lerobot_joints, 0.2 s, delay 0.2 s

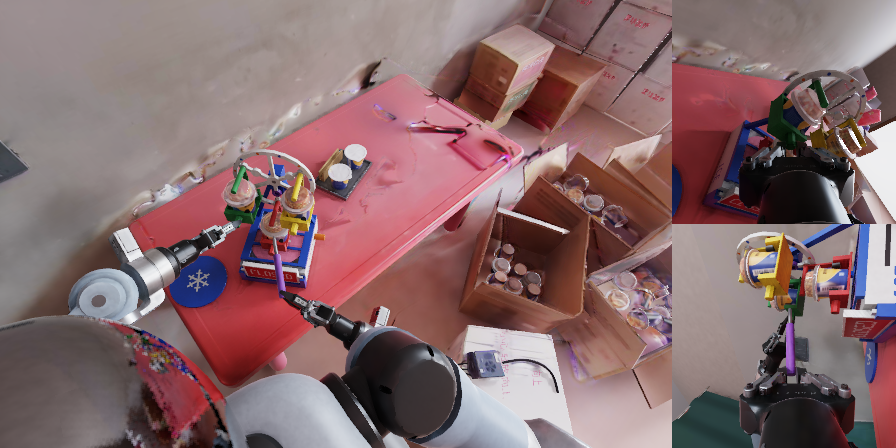R joints -109 65 33 110 96 -17 -57, 285 -188 152, 80 46 38, 36 15 -92, 15. L joints -6 -55 45 -109 -124 18 -25, 466 -182 216, 31 -86 -41, -49 -51 71, 16. Camera -22 -100 883, 44 -33 -83, -59 -81 0
{"right_j1.pos": -109.3, "right_j2.pos": 65.2, "right_j3.pos": 32.7, "right_j4.pos": 110.4, "right_j5.pos": 96.3, "right_j6.pos": -16.6, "right_j7.pos": -56.6, "right_grip.pos": 14, "left_j1.pos": -6.5, "left_j2.pos": -55.4, "left_j3.pos": 44.7, "left_j4.pos": -109.3, "left_j5.pos": -124.2, "left_j6.pos": 18.2, "left_j7.pos": -25.4, "left_grip.pos": 15}

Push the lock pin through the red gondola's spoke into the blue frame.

{"right_j1.pos": -101.0, "right_j2.pos": 69.9, "right_j3.pos": 23.8, "right_j4.pos": 116.8, "right_j5.pos": 111.0, "right_j6.pos": -3.8, "right_j7.pos": -43.7, "right_grip.pos": 0, "left_j1.pos": -6.5, "left_j2.pos": -55.4, "left_j3.pos": 44.7, "left_j4.pos": -109.3, "left_j5.pos": -124.2, "left_j6.pos": 18.2, "left_j7.pos": -25.4, "left_grip.pos": 0}
